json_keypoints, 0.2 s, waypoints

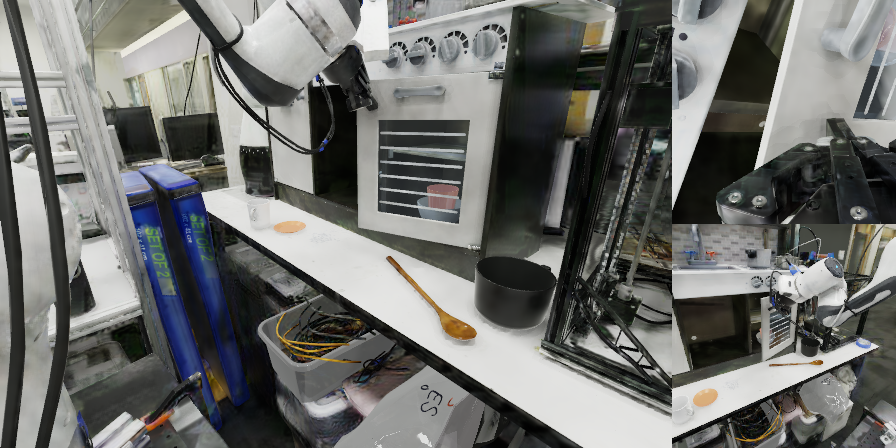R 648 115 371, 81 10 -57, -49 -41 -77, 0. Camera 63 -335 384, 67 65 -35, 69 -73 -3
{"arm": {"points": [550.3, 104.0, 440.2, 652.8, 119.6, 379.0, 642.8, 111.4, 363.5]}}

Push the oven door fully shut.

{"arm": {"points": [604.2, 115.0, 426.2, 707.7, 123.1, 365.2, 698.0, 113.5, 350.6]}}
